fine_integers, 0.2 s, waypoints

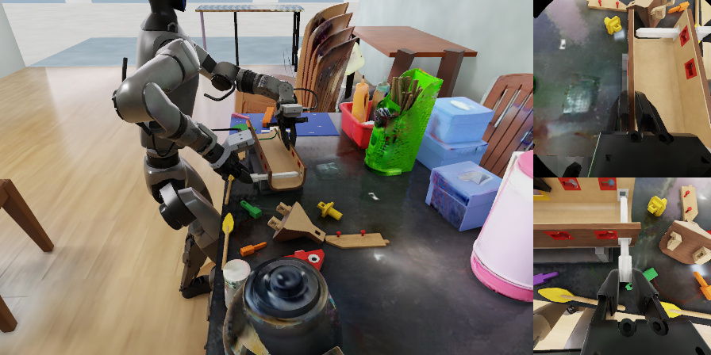R 108 -230 74, 69 -13 -71, -21 -98 -2, 15. L 267 -140 89, -14 -65 -74, -98 19 2, 8. Camera -124 -886 519, 33 78 -54, 92 -39 0
10750,-22973,7427,28380,-3112,11620,1540,26705,-13965,8873,15985,-19238,5954,800

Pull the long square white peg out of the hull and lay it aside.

9581,-22708,7314,28469,-2994,11443,0,26705,-13965,8873,15982,-19239,5951,0
